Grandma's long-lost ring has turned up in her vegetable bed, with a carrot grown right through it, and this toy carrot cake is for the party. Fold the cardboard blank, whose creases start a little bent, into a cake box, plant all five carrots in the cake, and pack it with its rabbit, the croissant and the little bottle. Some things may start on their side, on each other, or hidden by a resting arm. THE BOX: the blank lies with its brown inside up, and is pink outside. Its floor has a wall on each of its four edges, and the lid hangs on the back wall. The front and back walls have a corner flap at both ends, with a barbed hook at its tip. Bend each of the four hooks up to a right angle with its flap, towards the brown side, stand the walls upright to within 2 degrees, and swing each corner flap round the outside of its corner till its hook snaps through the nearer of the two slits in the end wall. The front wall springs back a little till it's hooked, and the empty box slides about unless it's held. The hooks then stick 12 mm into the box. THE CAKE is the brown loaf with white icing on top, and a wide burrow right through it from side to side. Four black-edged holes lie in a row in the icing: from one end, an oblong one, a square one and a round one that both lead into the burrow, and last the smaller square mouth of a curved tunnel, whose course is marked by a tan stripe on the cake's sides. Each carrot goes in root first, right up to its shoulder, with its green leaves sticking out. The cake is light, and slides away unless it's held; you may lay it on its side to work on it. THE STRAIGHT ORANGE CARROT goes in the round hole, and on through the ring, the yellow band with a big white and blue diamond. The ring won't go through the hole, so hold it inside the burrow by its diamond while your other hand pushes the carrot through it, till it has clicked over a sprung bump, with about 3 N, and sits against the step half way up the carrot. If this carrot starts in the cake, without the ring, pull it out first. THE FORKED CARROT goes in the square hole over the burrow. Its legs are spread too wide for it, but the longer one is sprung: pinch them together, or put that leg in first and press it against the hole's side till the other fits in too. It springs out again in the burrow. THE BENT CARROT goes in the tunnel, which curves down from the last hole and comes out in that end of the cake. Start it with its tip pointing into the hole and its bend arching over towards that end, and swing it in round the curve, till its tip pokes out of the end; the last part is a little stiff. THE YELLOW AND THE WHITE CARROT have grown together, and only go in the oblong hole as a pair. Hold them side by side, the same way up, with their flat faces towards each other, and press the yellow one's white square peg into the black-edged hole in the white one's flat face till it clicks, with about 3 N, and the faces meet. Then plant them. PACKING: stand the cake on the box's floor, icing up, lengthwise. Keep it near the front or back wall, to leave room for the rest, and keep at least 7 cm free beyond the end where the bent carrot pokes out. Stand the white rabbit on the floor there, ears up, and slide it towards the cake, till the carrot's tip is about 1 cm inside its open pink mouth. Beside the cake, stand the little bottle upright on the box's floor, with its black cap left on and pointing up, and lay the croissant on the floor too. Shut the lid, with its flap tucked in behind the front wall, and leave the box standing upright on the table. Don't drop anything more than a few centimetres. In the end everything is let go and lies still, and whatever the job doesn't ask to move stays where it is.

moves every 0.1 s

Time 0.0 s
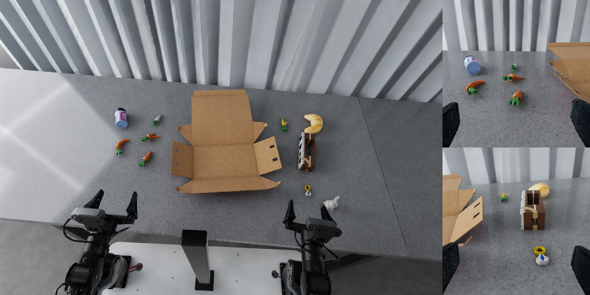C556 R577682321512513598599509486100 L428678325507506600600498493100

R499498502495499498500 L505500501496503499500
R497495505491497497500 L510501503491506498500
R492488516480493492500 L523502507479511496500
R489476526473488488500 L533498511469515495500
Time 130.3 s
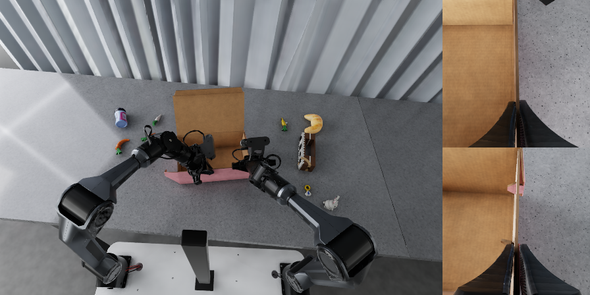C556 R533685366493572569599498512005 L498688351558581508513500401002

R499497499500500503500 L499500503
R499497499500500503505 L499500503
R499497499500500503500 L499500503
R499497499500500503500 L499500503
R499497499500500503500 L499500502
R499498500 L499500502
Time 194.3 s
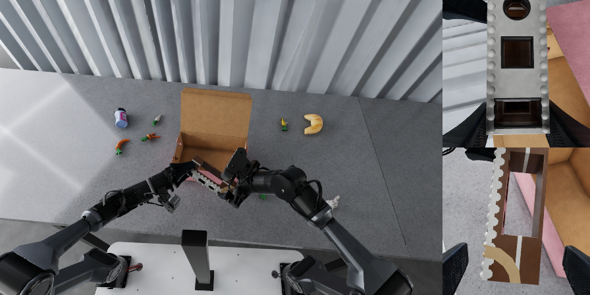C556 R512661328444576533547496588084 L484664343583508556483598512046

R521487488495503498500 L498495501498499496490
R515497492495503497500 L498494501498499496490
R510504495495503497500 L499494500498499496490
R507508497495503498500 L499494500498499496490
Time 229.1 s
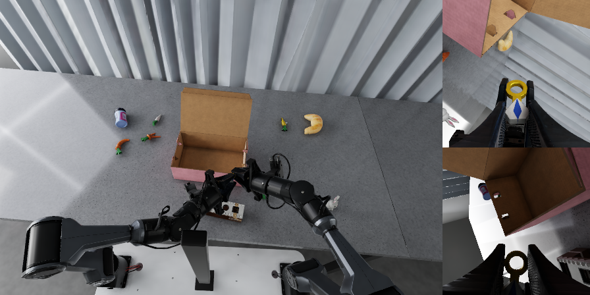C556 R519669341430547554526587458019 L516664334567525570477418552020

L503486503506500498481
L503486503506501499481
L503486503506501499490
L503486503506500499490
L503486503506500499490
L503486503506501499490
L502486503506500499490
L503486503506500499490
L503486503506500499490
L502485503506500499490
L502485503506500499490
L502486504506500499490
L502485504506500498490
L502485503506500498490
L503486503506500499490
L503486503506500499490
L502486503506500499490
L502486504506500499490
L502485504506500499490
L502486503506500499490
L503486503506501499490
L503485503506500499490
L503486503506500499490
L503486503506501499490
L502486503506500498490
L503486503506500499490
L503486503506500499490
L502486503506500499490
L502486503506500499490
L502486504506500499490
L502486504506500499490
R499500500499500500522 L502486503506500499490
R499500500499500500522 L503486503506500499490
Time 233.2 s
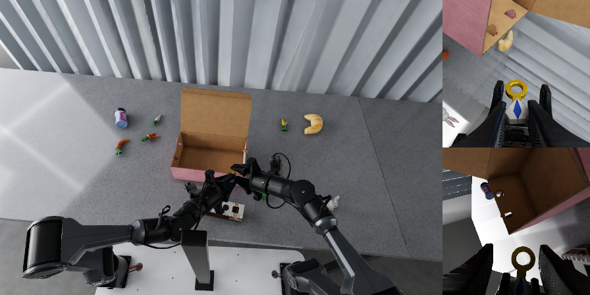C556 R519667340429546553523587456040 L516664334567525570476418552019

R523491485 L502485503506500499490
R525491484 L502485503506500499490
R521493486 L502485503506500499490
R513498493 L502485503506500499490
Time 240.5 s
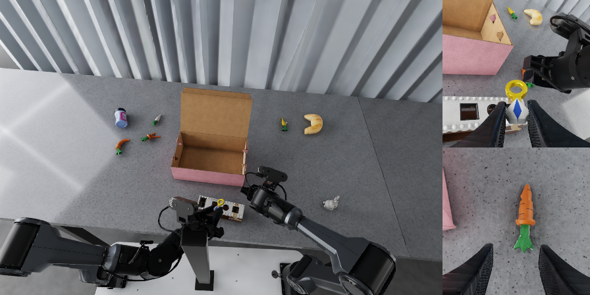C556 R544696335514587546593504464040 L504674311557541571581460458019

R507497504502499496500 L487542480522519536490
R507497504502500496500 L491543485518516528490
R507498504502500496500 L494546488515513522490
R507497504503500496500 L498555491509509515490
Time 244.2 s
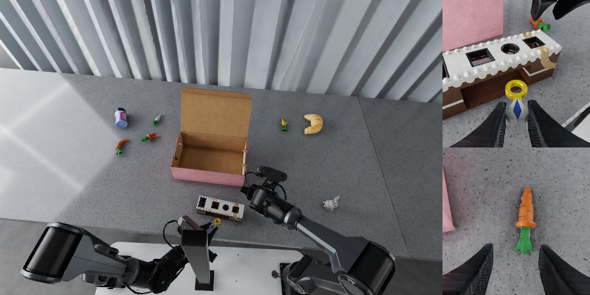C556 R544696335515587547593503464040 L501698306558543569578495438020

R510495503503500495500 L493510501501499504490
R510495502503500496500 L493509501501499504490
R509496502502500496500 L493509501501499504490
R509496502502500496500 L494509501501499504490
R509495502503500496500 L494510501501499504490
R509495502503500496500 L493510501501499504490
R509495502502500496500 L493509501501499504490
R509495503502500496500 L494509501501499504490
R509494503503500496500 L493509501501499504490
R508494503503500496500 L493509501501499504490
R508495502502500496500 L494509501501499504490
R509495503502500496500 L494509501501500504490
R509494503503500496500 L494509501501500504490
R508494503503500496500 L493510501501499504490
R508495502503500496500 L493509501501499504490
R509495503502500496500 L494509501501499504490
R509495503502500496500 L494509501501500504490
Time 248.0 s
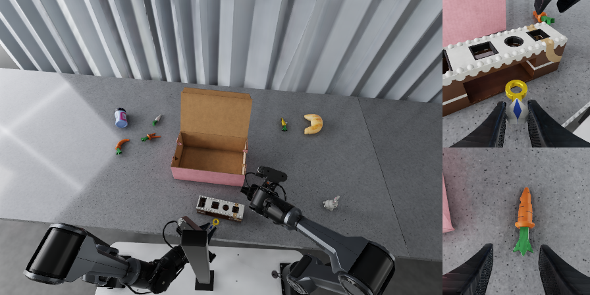C556 R545696335516587547593503464040 L500700306557544570578498438020

R509495503502500496500 L497502500500500501490
R508495503502500496500 L497503500
R508495503502500496500 L497503500
R509495503502500496500 L497503500
R508495503503500496500 L497504500
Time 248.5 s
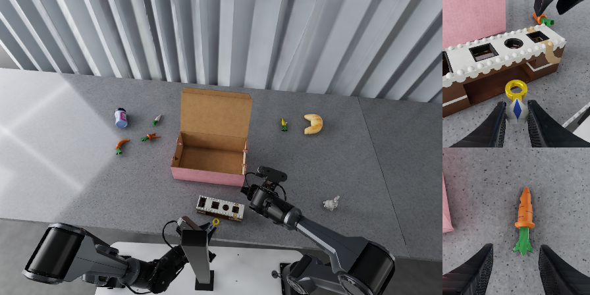C556 R545696335516587547593503464040 L500699306557543570578497438020

R508495503502500496500 L498504500
R509495502502500496500 L497505499
R509495503502500496500 L497505499
R508495503502500496500 L498505499
R509495503502500496500 L497505500
R509495502502500496500 L497505500
R508495503502500496500 L497505500
R509495503502500496500 L498505499
R508495503502500496500 L498505499
R509495503502500496500 L498504500
R509495503502500496500 L497505500
R508495503502500496500 L497505500
R509495503502500496500 L498504500
R509495503502500496500 L497505500
R508495503502500496500 L498505499
R509495502502500496500 L498505500
R509495502502500496500 L498505500
R509495503502500496500 L497505500
R508495503502500496500 L498504499
R508495503502500496500 L498505499
R509495503502500496500 L498505500
R508495503503500496500 L497504500
R508495503502500496500 L497504500
R511497504503501495500 L498505500
R514499505503501494500 L498505500
R516508506504503494500 L498504499
R517516508504504493500 L498505499
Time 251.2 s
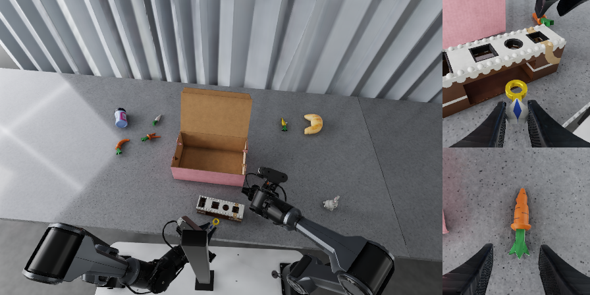C556 R546698336518586548593501463040 L500699306557543570578498438020

R514520509504504494500 L498505500
R512520508503504495500 L497505500
R511512507503503496500 L497505500
R510506506502502496500 L498505500
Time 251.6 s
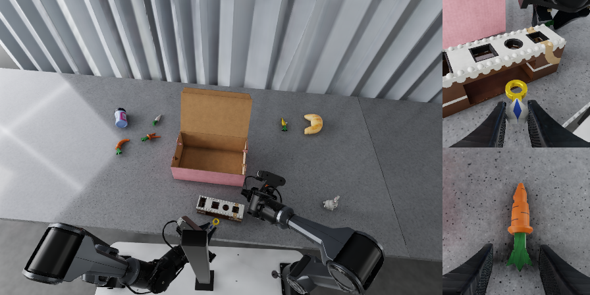C556 R546705337520585548592501460040 L500699306557543570578498438020

R511500504502501496500 L498505500
R511498504502501495500 L498505499
R511497503502501495460 L498504500
R511496503502501495460 L498505500
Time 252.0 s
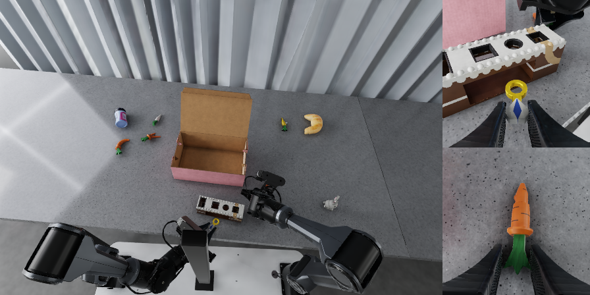C556 R546705337520585548592502460021 L500699306557543570578498438020

R511496503502500495477 L498505500
R511496503502500495481 L498505499
R511497503502500495481 L497505499
R511497503502500495481 L497505500
R511496503502500495490 L497504500
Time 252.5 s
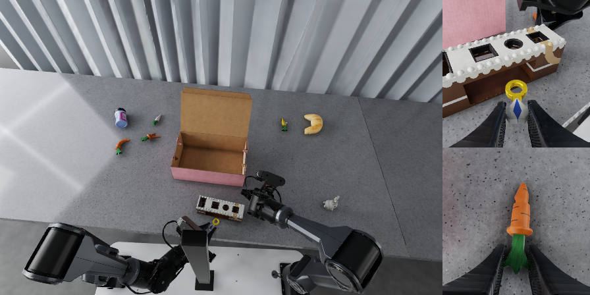C556 R547705337520585549592501460021 L500699306557543570578498438020

R511496502502501496490 L497505500
R511496502502501496490 L498505500
R511496503502501496490 L498504500
R511492502502500495490 L497505500
R511488502502500495490 L498505499
R511474502502501496490 L498505500
R511460502502501496490 L498504500
R511461502502501496490 L497505500
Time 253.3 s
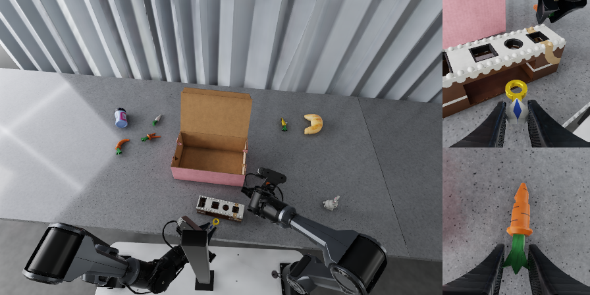C556 R546699338520585549592501460021 L500699306557543570578498438020

R512470502502501496490 L498505499
R512482502502502496490 L498505500
R512487502502502496490 L498504500
R511490503502501496490 L497505500
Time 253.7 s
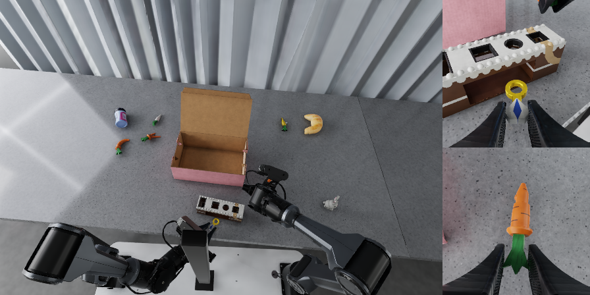C556 R547696337520585548592500460021 L500699306557543570578498438020

R511490503503501496490 L498505500
R510490503503501497490 L498505499
R510491503503501497490 L498505499
R510491503503501497490 L498504500
R510491503503501497490 L497504500
R510491503503501496490 L497505500
R510491503503501496490 L498505499
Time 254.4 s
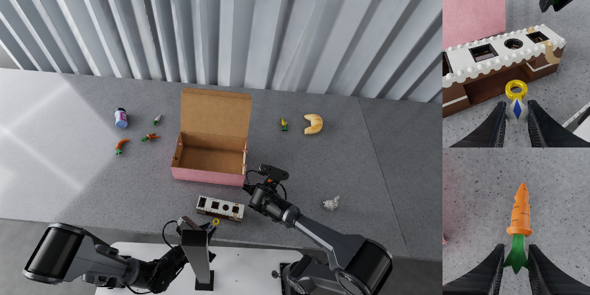C556 R547695337521585548592500460020 L500699306557543570578498438020

R509492503502501497490 L498505500
R508493503502501497490 L497504500
R507493504502501497490 L497505500
R507493503502501497490 L498505499
R507493503502501498490 L498505499
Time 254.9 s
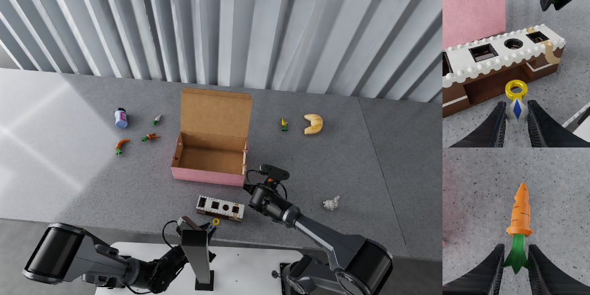C556 R548695337521585548592500460020 L500699306557543570578498438020

R507494503502501497490 L497505500
R507494503502501497490 L497505500
R507494503502500497490 L497505500
R507494503502500498490 L497504500
R507494503502500497490 L497505500
R506494503502501497490 L498505500
R506494503502501498490 L497505500
R506494503502501498490 L497505500
R506495503502500497490 L498504499
R506494503502500498490 L498505499
R506485502502501498490 L498505500
R506475502 L497504500
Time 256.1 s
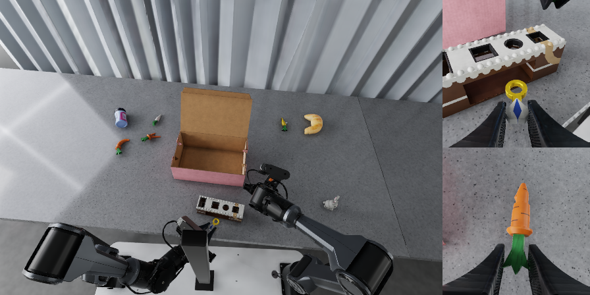C556 R548693337521585548592500460020 L500699306557543570578498438020

R501474493497510508490 L497505500
R496478483493518517490 L498505499
R489482475489524527490 L498505500
R482483472488526532490 L498505500
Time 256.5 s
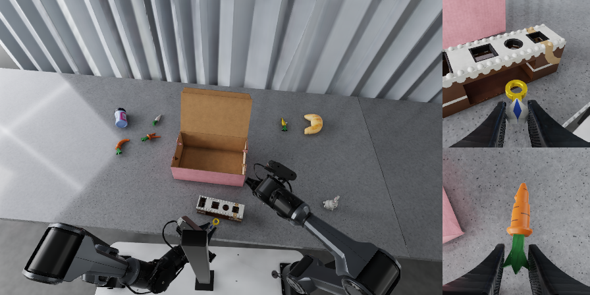C556 R545687332511592538581514443020 L500699306557543570578498438020

R475481474488528535490 L497505500
R469480476488528537490 L498505499
R464476479486528537490 L498505500
R460472481484528538490 L498504500
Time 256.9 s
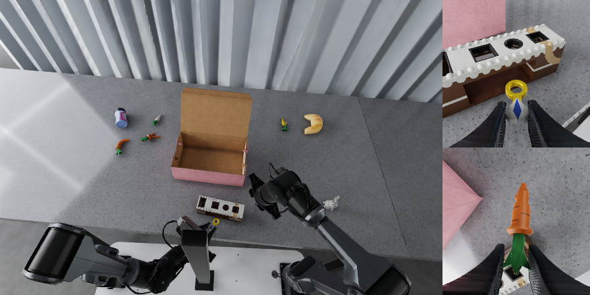C556 R535681324483595526548531418020 L500699306557543570578498438020

R472478488489519526490 L497505500
R484487494494510514490 L498505499
R493493498498504506490 L498505499
R496495500500502504490 L497505500
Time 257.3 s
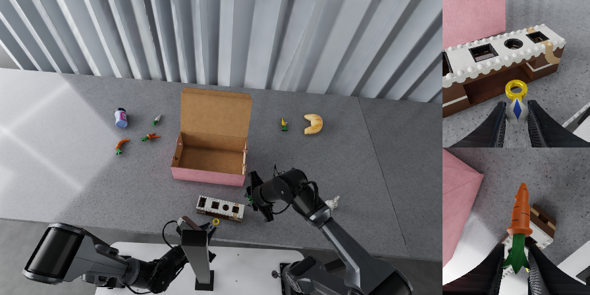C556 R530679322472593522534531411020 L500699306557543570578498438020

R496495500500501503490 L497505500
R496495501500501503490 L497505500
R496495501500501503490 L498505500
R496495500500501503490 L497505500
R496496500500501503490 L497504500
R496496500500501503490 L498505500
R496496500500501503490 L498505499
R496496500500501503490 L497505499
R496495500500501503490 L498504500
R496496501500501503490 L497504500
R497497501 L497505500
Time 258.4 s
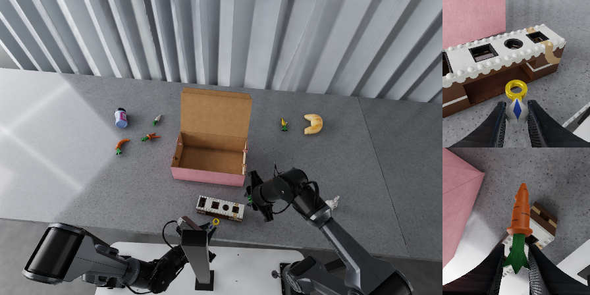C556 R530678322471593522533531411020 L500699306557543570578498438020

R498497501 L498505500
R498497501 L498504500
R498498501 L498505499
R498498500 L498505500
R498498500 L497505500
R498498500 L497505500
R498498501 L498505499
R498498501 L498505499
R498498501 L498505500
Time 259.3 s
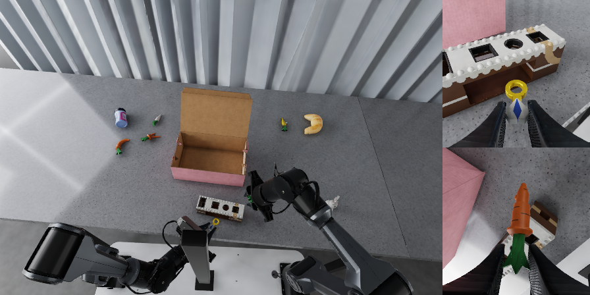C556 R530678322471593522532531411020 L500699306557543570578498438020

R498498501 L497505500
R484486497494508513490 L497504500
R470473494487517525490 L498505500
R460461494482522534490 L497505500
R458454494480522538490 L497505500
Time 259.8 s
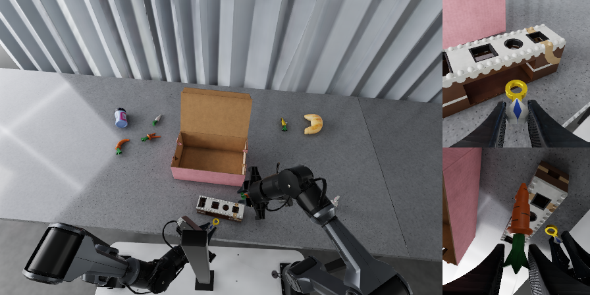C556 R522670321452585519508525404020 L500699306557543570578498438020

R463453497482519536490 L498505499
R468454499485517534490 L498505500
R476475501489512526490 L498505500
R482495502493509520490 L497504500
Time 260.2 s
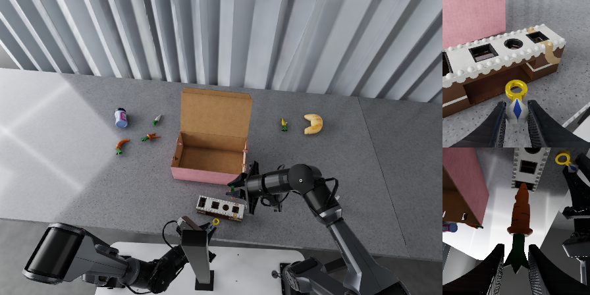C556 R513661321430569518484510402020 L500699306557543570578498438020

R488520502495505513490 L497505499
R491533501497503508490 L498505499
R493522501499502506490 L498504500
R494508501500501505490 L497505500
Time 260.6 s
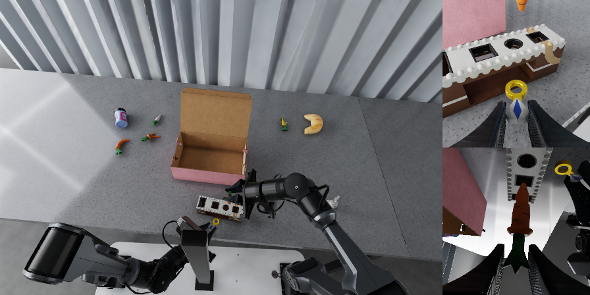C556 R512670321427566519480507402020 L500699306557543570578498438020

R494498500499500505490 L497505500
R494496499499500505490 L498505500
R494496498498500504490 L497505500
R495497499498500504490 L497505500
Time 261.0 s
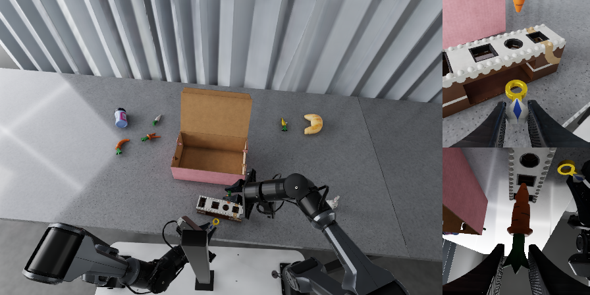C556 R512670322427565520481509402020 L500699306557543570578498438020

R495496499498501504490 L498505500
R495496498498501504490 L498505500
R495497498497501504490 L498505499
R495497498497500504490 L497505499
R495497498497500504490 L497505500
R495496498497500504490 L497504500
R495497498497500504490 L497505500
R495497498497500504490 L498505500
R495496497497500504490 L497505500
R494497497497500504490 L497504500
R494497497497500504490 L498505500
R494496497497500504490 L498505500
R494497497497500504490 L498505499
R494497497497500504490 L498505499
R494496497497500504490 L498505500
R494496497497500504490 L497505500
R494497497497500504490 L497504500
R494497497497500504490 L498505500
R494497497497500504490 L498505500
R494496497497500504490 L498505499
R494497497497500504490 L497505500
R495497498498500503490 L498504500
R496498498498500503490 L498505500
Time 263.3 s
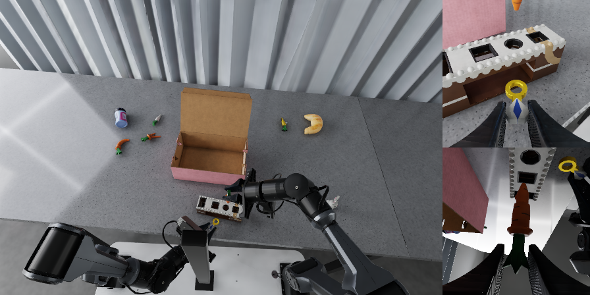C556 R511670322426564520480508402020 L500699306557543570578497438020

R496498498498500503490 L497505500
R496499498498500502490 L498504499
R496499498 L498505500
R496499498498500502490 L498505500
R497499498498500502490 L497505500
R497499498 L497505500
R496499498 L497506499
R496499498 L496507499
R497499498 L496508499500499503490
R497498498 L495509500500499504490
R496499498 L495508500501500504490
R496499498 L495508500501500504490
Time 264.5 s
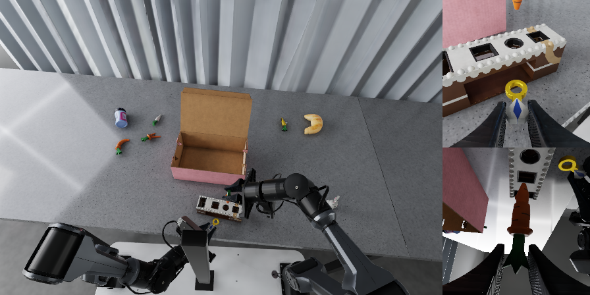C556 R511670322426564520480508402020 L500700306557543570578497438020

R497499498 L496508500501499503490
R497498498 L496507500501500503490
R496499498 L497506501
R496499498 L497504501500499502490
R497499498 L497503501
R497499498 L498503501
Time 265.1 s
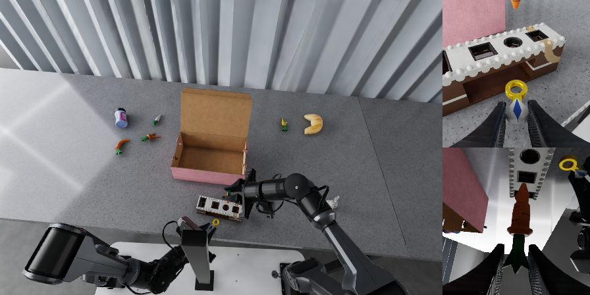C556 R511670322426564520480508402020 L500700306557543570578498438020

R496499498 L498504501
R496499498 L498504500
R497499498 L497504500
R497499498 L497504500
R496499498 L498504500
R496499498 L497504501
R496498498 L497504501
R497499498 L498504500
R497499498 L498504500
R496499498 L497504500
R496499498 L497504500
R497499498 L497504500
R497498498 L497504501
R496499498 L497504501
R496499498 L498504500
R497499498 L498504500
R497499498 L498503500
R496499498 L498504501
R496499498 L498503500
R496499498 L498503500
R497499498 L498503500
R497499498 L498503500
R497499498 L498503500
R497499498 L498503500
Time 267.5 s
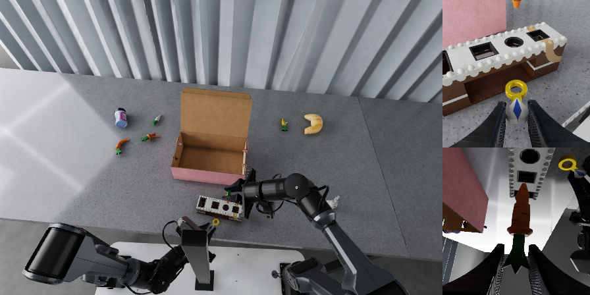C556 R511670322426564520480507402020 L500700306556544570578498438020

R497499498 L499503500
R497499498 L499503500
R498500499 L499502500
L499502500
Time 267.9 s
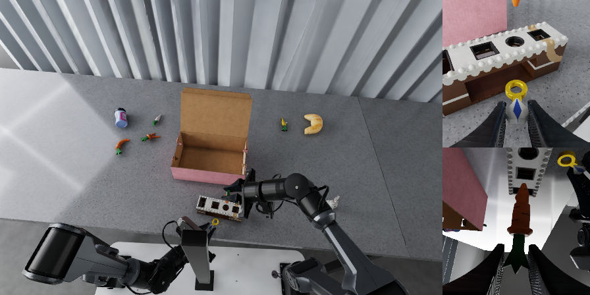C556 R511669321425563520480506402020 L500700306556544570579498438020

L499502501
L499502500
L499502500
R500503499 L501504502
R500505499 L502505504500501501490
R499509499 L505508508499502501490
R499511500 L509510512498503502490
R499514500502499500490 L511509513498503502490
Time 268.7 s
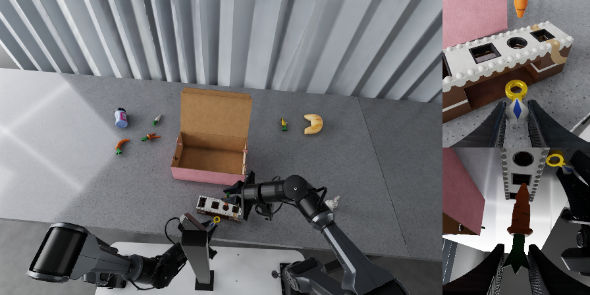C556 R511672321425563519479505402020 L501701309557545569578499437020

R500514500 L512506513
R500515501 L513503513
R500515501 L513501514
R500515501 L512501514
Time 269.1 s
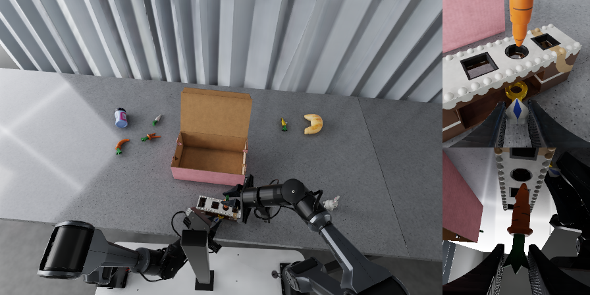C556 R510677320425563519480506402020 L505702313557546568577499436020

R500514501 L511500513
R499511500 L509500509
R499508500 L507500506
R500505499 L504500504
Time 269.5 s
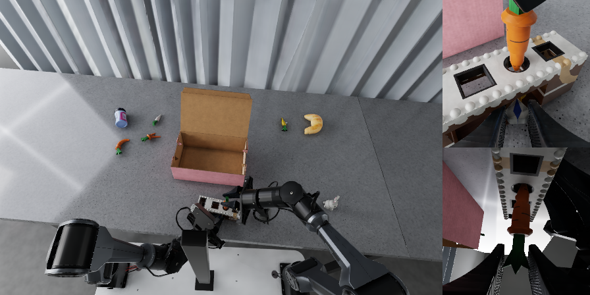C556 R510680321425563520479506402020 L507703316557547567576500435020

R500503499 L502500502
R500502499 L502499502
L502499502
L502499501
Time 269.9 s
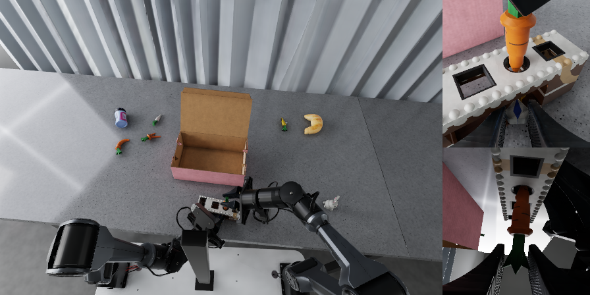C556 R510681321425563520480507402020 L508703316557547567576499435020

R500500498 L502499501
R500500498 L502499501
L502499501
L502498501
L502498501
L501499501
L501499501
L501499501
L501499501
L501499501
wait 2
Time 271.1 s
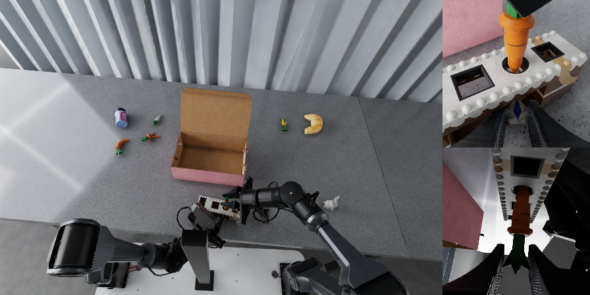C556 R510681321425563520480507402020 L508703316557547567577499436020

hold
L500499501
L500499501
L500498502
L500498502
L500497502
L500497501
L500497501
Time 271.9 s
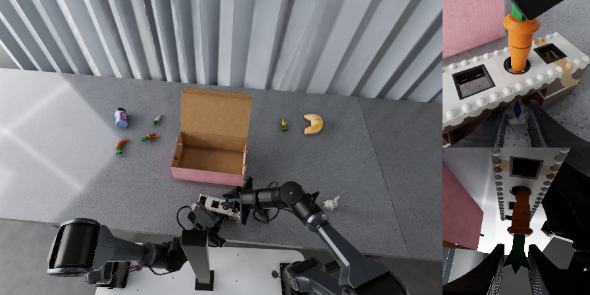C556 R510681321425563520480507402020 L508703317557547567577499436020

L500497501
L501497500
L501497500
L501497500
L501497500
L501497500
L501497499
L500497500
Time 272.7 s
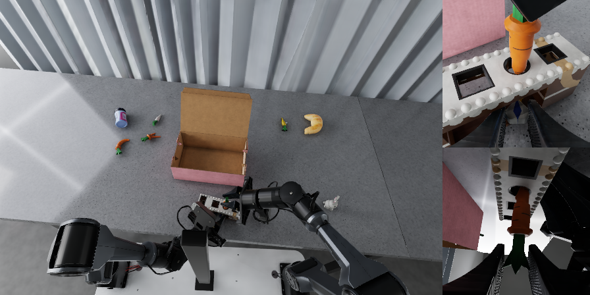C556 R510681321425563520480507402020 L508703317557547567577499436020

L500498500
L500498499
L500498499
L500498500
L500498499
L500498500
L500498500
L500498499
L500498499
L500498500
L500498500
L500498500
L500498499
L500498499
L500498500
L500498500
L500498499
L500498499
L500498500
L500498500
L500498500
R500501501 L500498500
L500497500
R500502502 L500497500
R500504503 L500497500
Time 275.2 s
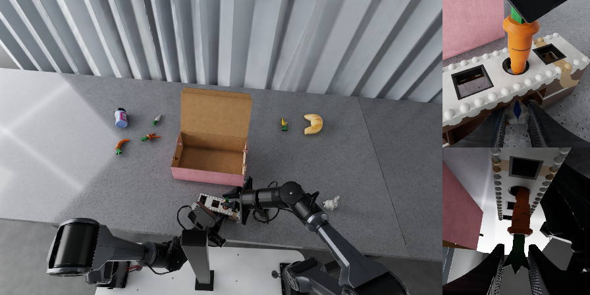C556 R510681321425563520481508402020 L508703317557547567577499436020

R500506503 L500497501
R500510503 L500497501
R501515502 L500497501
R501519502 L500497501
